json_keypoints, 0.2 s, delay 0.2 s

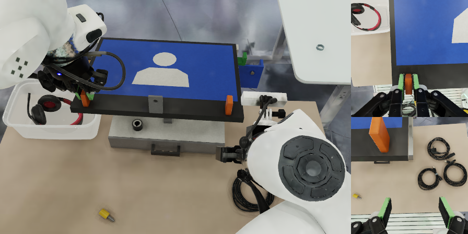R 358 -199 408, 53 0 -85, -2 -100 -1, 78. L 468 162 463, 21 -1 -98, -4 -100 0, 13. Camera 24 -54 1009, 58 2 -82, 3 -100 0
{"right": {"points": [294.0, -198.5, 509.8, 358.5, -149.9, 408.4, 356.6, -248.2, 407.6]}, "left": {"points": [443.1, 162.2, 580.2, 467.4, 144.8, 462.8, 468.8, 178.2, 462.9]}}

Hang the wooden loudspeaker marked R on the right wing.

{"right": {"points": [288.8, -216.2, 450.3, 364.0, -166.7, 357.0, 363.0, -264.6, 355.7]}, "left": {"points": [443.1, 162.2, 580.2, 467.7, 151.3, 462.8, 468.5, 171.7, 462.8]}}
